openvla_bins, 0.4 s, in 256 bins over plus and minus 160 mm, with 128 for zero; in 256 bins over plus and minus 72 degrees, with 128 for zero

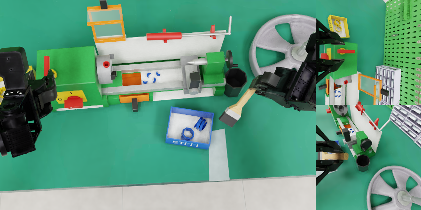R 251 -46 969, -37 -5 93, 81 47 35, 17. L -267 -65 881, -6 -51 86, 100 -8 2, 36. Camera 1089, 0 -35 -94

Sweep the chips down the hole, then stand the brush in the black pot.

62 92 91 164 107 91 0 128 128 128 128 128 128 89
